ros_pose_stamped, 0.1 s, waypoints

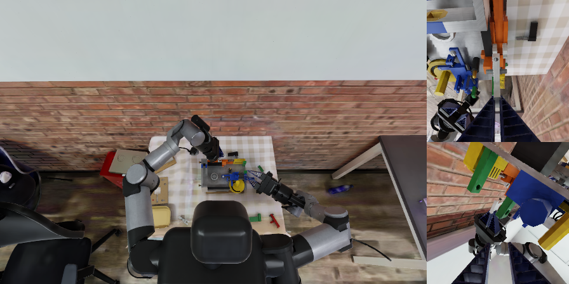R 369 -178 250, 54 84 7, -69 49 -53, 26. L 455 -51 280, -1 -46 -89, 100 -2 0, 8. Camera 25 -4 1296, 45 0 -89, -1 -100 0
right_pose: {position: {x: 0.3692, y: -0.1784, z: 0.2499}, orientation: {x: -0.478, y: 0.486, z: 0.158, w: 0.715}}
right_gripper: {position: 0.0259}
left_pose: {position: {x: 0.4554, y: -0.0513, z: 0.2797}, orientation: {x: 0.696, y: 0.679, z: -0.167, w: 0.164}}
left_gripper: {position: 0.0079}

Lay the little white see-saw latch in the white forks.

right_pose: {position: {x: 0.3692, y: -0.1787, z: 0.2500}, orientation: {x: -0.479, y: 0.485, z: 0.158, w: 0.714}}
right_gripper: {position: 0.0269}
left_pose: {position: {x: 0.4579, y: -0.0557, z: 0.2732}, orientation: {x: 0.699, y: 0.676, z: -0.168, w: 0.162}}
left_gripper: {position: 0.0000}
